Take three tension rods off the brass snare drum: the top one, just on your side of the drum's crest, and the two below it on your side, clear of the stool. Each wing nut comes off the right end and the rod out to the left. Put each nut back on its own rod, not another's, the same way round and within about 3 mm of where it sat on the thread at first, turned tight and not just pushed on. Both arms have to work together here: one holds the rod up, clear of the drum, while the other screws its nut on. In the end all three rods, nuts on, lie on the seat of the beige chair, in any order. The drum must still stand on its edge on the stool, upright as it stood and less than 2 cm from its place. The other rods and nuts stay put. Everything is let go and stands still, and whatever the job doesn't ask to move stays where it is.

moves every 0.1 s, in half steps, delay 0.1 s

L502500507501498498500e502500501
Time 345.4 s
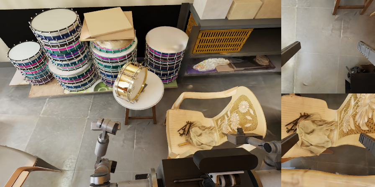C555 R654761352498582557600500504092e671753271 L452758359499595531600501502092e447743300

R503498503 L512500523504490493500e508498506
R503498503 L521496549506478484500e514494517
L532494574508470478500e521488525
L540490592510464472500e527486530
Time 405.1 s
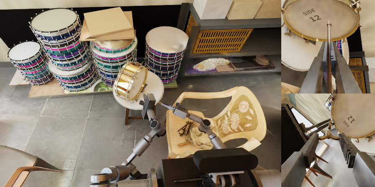C555 R541744400413500549533573559031e641750300 L510744420484536592522410539005e484745296

R496500502
R496500502
R496500502
R496500502
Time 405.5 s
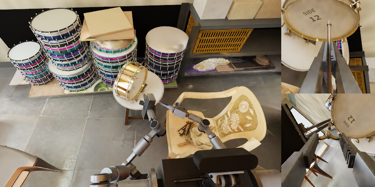C555 R540744401413500549533573559031e640750300 L510744420484536592522410539005e484745296

R495502503
R495500503
R496500502
R497500503500502500490
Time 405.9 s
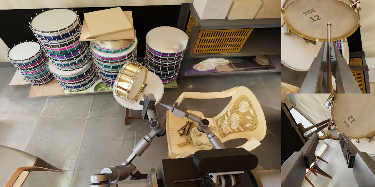C555 R539744401413500549533573559031e639750301 L510744420484536592522410539005e484745296

R496500505
R495500503
R496500502
R496500502
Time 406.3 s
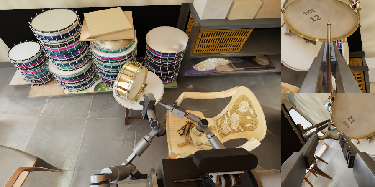C555 R538744402413500549533573559031e638750301 L510744420484536592522410539005e484745296

R496502502
R495500503
R495500503
R496500502
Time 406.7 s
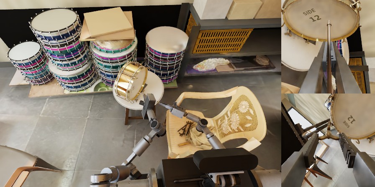C555 R537745402413500549534573559031e637749301 L510744420484536592522410539005e484745296

hold
R496500502
R495500503
R495498503
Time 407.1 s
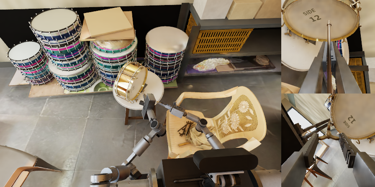C555 R536745403413500549534573559031e637749302 L510744420484536592522410539005e484745296

R496500502
R496500502
R496500502
R495500503
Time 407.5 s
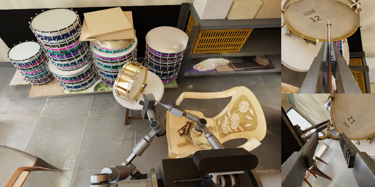C555 R536744404413500550534573559031e636749302 L509744420483536592522410539005e484745296

R496500502
R496500502
R496500502
R495500503
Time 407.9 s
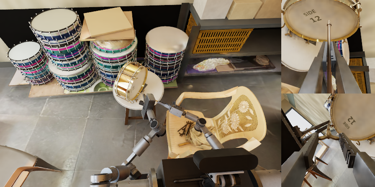C555 R535744404413500550534573559031e635748303 L509744420483536592522411539005e484745296

R495500503
R494500500
R494500500
R495500503
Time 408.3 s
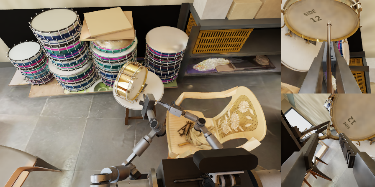C555 R534744405413500550534573559031e635748303 L509745420483536592522411539005e484745296

R496500502
R496500502
R496500502
R496500502
